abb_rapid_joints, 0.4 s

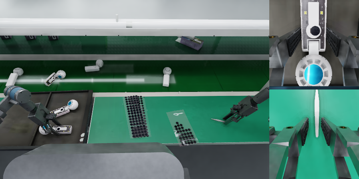R joints 160 -48 -101 -15 37 95 -111, 534 -628 26, 7 25 -97, 96 -28 0, 25. L joints -118 -59 123 -89 -53 91 61, 488 386 23, 0 -26 -97, -100 0 0, 47. Camera -8 -28 940, 66 -3 -75, -3 -100 2
T_ROB_R: MoveAbsJ [160.5,-48.1,-100.7,-15.3,37.2,95.2,-110.9], vmax, fine, tool0;
T_ROB_R: g_MoveTo 25.4;
T_ROB_L: MoveAbsJ [-118.1,-59.1,122.7,-89.3,-52.9,91.3,61.3], vmax, fine, tool0;
T_ROB_L: g_MoveTo 47.0;

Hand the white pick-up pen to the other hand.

T_ROB_R: MoveAbsJ [163.1,-48.8,-101.7,-8.8,36.3,91.7,-113.3], vmax, fine, tool0;
T_ROB_R: g_MoveTo 0.5;
T_ROB_L: MoveAbsJ [-119.3,-59.4,122.9,-88.4,-53.3,92.1,61.4], vmax, fine, tool0;
T_ROB_L: g_MoveTo 66.0;
